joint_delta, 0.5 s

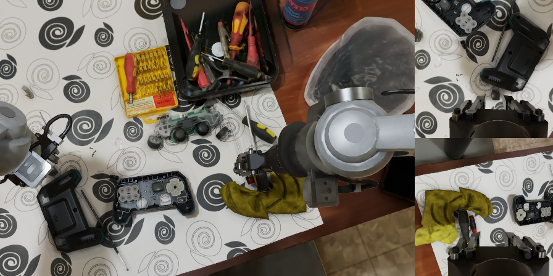R joints 29 28 -85 128 -20 5 -52, 325 -95 107, 12 32 -94, 20 92 34, 42. L joints -53 -68 134 -94 -16 -10 29, 452 245 45, 0 0 -100, -55 83 0, 32. Camera 231 11 999, 19 -6 -98, -33 -95 0

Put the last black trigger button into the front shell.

R500500500500500500500501 L509509496512519489501501
